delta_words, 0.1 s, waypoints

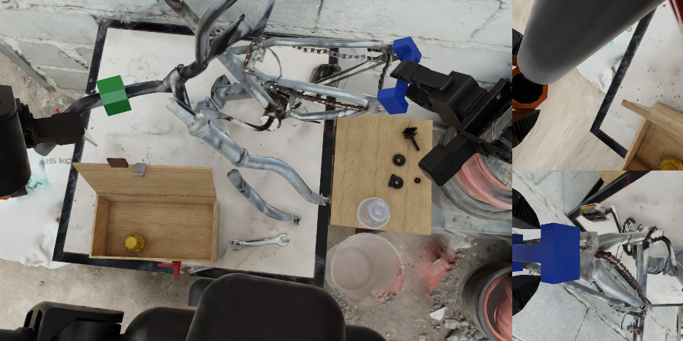R 264 698 319, -43 66 61, -63 -70 32, 50. L -470 809 163, -35 91 -20, 36 -7 -93, 47. Camera 1051, 0 98 22, 100 0 0

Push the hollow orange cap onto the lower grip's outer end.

R up 1 tipaway 0 open 1 L right 24 up 16 away 20 tipnear 2 ccw 7 tipright 1 close 45
